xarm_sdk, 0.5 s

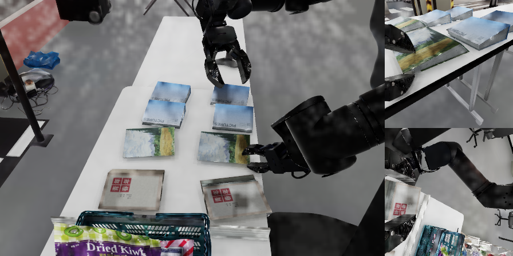R 356 -106 341, -29 74 -60, 93 37 0, 60. L 274 -131 29, 57 -55 -61, -44 42 -79, 38. Camera 443 616 764, 2 -78 -63, -100 -3 0
right.set_servo_cartesian([355.9, -106.4, 341.2, 179.6, -53.0, 111.8])
right.set_gripper_position(517)
left.set_servo_cartesian([274.2, -131.3, 29.4, -127.5, 0.0, -134.2])
left.set_gripper_position(328)

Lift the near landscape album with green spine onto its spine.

right.set_servo_cartesian([355.8, -106.2, 341.1, 179.6, -52.9, 111.8])
right.set_gripper_position(529)
left.set_servo_cartesian([277.8, -132.0, 30.0, -127.9, 0.4, -134.6])
left.set_gripper_position(325)
